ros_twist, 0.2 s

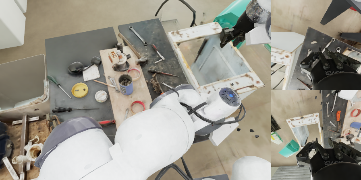R 541 -423 335, 17 -1 -99, 0 100 -1, 49. L 293 -298 47, 0 1 -100, -50 86 1, 23. Camera 117 8 843, 46 -6 -89, -12 -99 0

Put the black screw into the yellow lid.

right_twist: {linear: {x: 0.000, y: 0.000, z: 0.000}, angular: {x: 0.00, y: 0.00, z: 0.00}}
right_gripper: {position: 0.048}
left_twist: {linear: {x: -0.007, y: -0.022, z: -0.028}, angular: {x: 0.01, y: 0.00, z: -0.06}}
left_gripper: {position: 0.023}
